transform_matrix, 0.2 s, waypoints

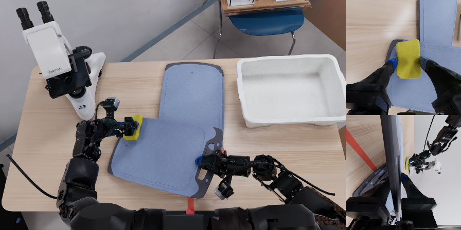R 213 -29 140, 21 89 -41, 16 39 91, 7. L 367 201 75, 39 -42 -82, -15 -91 39, 51. Camera -3 1 994, 40 5 -91, -1 -100 -6
right matrix: -0.966 0.157 0.206 0.213 0.252 0.386 0.887 -0.029 0.060 0.909 -0.412 0.140; gripper: 0.007
left matrix: 0.909 -0.152 0.389 0.367 0.028 -0.907 -0.420 0.201 0.417 0.393 -0.820 0.075; gripper: 0.051

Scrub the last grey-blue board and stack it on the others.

right gripper: 0.000
left matrix: 0.907 -0.153 0.391 0.354 0.032 -0.904 -0.426 0.203 0.419 0.399 -0.815 0.077; gripper: 0.010
